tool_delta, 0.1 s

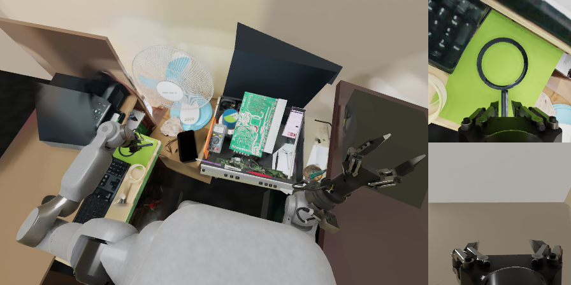R 382 408 151, 42 -84 35, 88 28 -38, 88. L -366 1009 382, 2 97 22, -16 -22 96, 22. Camera 1028, 0 93 37, 100 0 0

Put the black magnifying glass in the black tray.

R500500500 L500500500500500500492
